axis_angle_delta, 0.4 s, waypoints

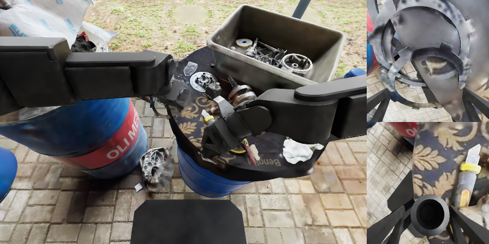R 398 -52 60, 10 42 -90, 64 -72 -26, 62. L 534 84 19, 7 -3 -100, -31 -95 0, 100. Base. Camera 219 25 448, 50 0 -87, 0 -100 0

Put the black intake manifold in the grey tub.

right position: 0.1 0.0 0.0; rotation: -0.45 -0.18 -0.87 0.1; gripper: 2.5
left position: -0.1 0.0 -0.2; rotation: 0.49 0.86 0.13 0.3; gripper: 8.5
base: 0.0 0.0 0.0
